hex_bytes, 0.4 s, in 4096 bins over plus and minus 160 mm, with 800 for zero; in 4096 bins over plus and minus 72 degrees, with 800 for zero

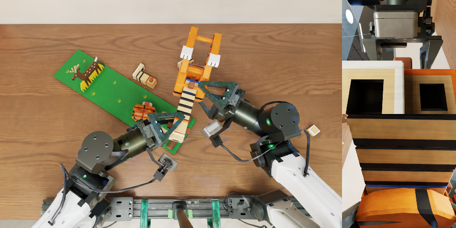R 74 474 224, -87 -9 49, 3 -99 -12, 73. L 18 477 149, 88 1 47, -5 99 9, 63. Camera 784, 0 95 33, 100 0 0

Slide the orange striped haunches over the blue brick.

88A8BC7C87D07ED7D9A647D18E780A7B17DB7C4C0A
